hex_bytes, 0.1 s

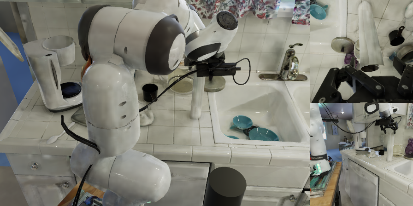R 182 638 1040, -9 82 57, -99 -2 -12, 84. Camera 1095, 0 62 78, 100 0 0

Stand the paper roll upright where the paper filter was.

7FF7FF8218008008000CE
